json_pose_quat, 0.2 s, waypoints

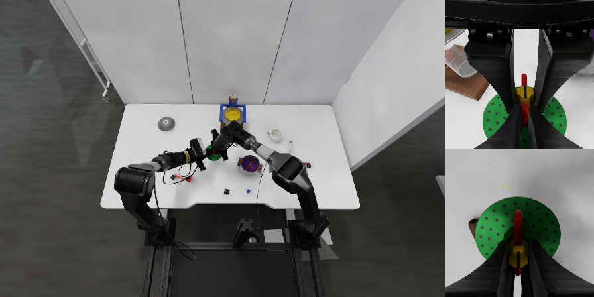R 333 84 122, 12 31 -94, -89 -39 -24, 18. L 323 108 121, 46 -72 -52, -89 -39 -23, 6. Camera -151 46 1043, 47 0 -88, 2 -100 1
{"right": {"position": [0.333, 0.084, 0.122], "rotation": [0.166, -0.833, 0.526, 0.034], "gripper": 0.018}, "left": {"position": [0.323, 0.108, 0.121], "rotation": [0.175, 0.698, -0.522, 0.458], "gripper": 0.006}}

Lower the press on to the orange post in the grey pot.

{"right": {"position": [0.334, 0.082, 0.121], "rotation": [0.163, -0.835, 0.525, 0.036], "gripper": 0.000}, "left": {"position": [0.319, 0.111, 0.122], "rotation": [0.168, 0.702, -0.521, 0.457], "gripper": 0.003}}
